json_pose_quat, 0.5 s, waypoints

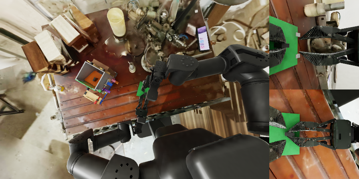R 256 61 68, -36 20 -91, 49 87 0, 28. L 235 73 24, 84 -47 -29, -49 -87 0, 10. Camera 288 136 700, 1 1 -100, -25 -97 -1
{"right": {"position": [0.256, 0.061, 0.068], "rotation": [0.203, -0.247, -0.946, -0.055], "gripper": 0.028}, "left": {"position": [0.235, 0.073, 0.024], "rotation": [0.149, 0.777, -0.203, 0.577], "gripper": 0.010}}

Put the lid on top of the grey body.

{"right": {"position": [0.336, 0.095, 0.149], "rotation": [0.018, -0.248, -0.936, -0.249], "gripper": 0.030}, "left": {"position": [0.252, 0.084, 0.096], "rotation": [0.195, 0.704, -0.325, 0.601], "gripper": 0.000}}
